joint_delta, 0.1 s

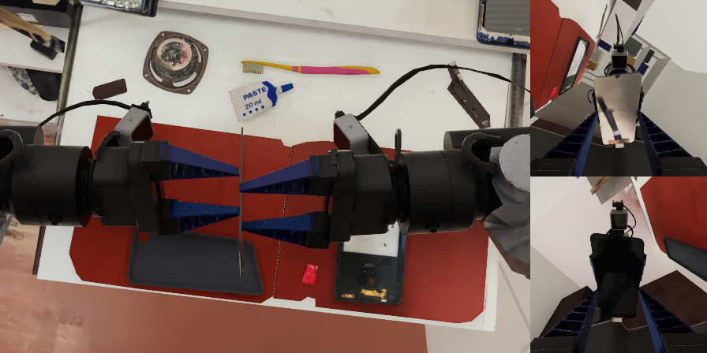R joints -21 -39 30 -87 -136 67 -75, 286 3 156, 0 100 0, -49 0 -87, 66. L joints -18 34 -20 -80 129 75 72, 304 22 146, 0 -100 1, 50 1 87, 67. Camera 186 -13 962, 16 0 -99, -1 -100 0

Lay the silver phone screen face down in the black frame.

R500500500500500501500494 L500503500495497497495522
